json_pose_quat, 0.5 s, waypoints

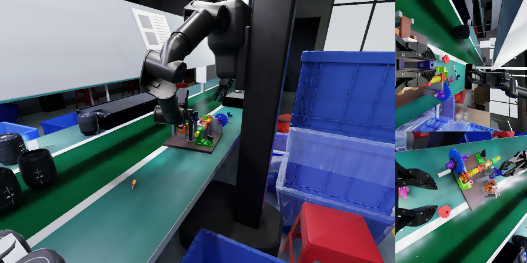R 146 -311 191, 24 52 -82, 91 -42 0, 39. L 169 29 179, 10 -96 -26, -99 -11 0, 20. Camera -341 1039 533, 40 -83 -38, -90 -43 0
{"right": {"position": [0.146, -0.311, 0.191], "rotation": [0.160, -0.804, -0.513, -0.254], "gripper": 0.039}, "left": {"position": [0.169, 0.029, 0.179], "rotation": [0.406, 0.592, -0.531, 0.451], "gripper": 0.020}}

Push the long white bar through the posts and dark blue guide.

{"right": {"position": [0.146, -0.310, 0.191], "gripper": 0.040}, "left": {"position": [0.169, 0.020, 0.168], "rotation": [0.402, 0.593, -0.534, 0.449], "gripper": 0.000}}
